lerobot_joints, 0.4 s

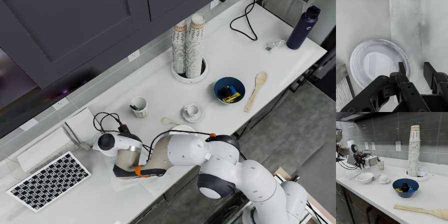R joints 17 45 13 -83 -24 135 -38, 687 336 25, 21 -3 -98, -96 16 -21, 32. Camera 202 323 1241, 36 -25 -90, -63 -77 -5
{"j1.pos": 17.4, "j2.pos": 44.5, "j3.pos": 13.3, "j4.pos": -83.2, "j5.pos": -23.7, "j6.pos": 134.7, "j7.pos": -38.4, "grip.pos": 36}

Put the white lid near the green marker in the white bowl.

{"j1.pos": 18.4, "j2.pos": 46.8, "j3.pos": 12.5, "j4.pos": -80.0, "j5.pos": -24.1, "j6.pos": 134.4, "j7.pos": -37.7, "grip.pos": 0}
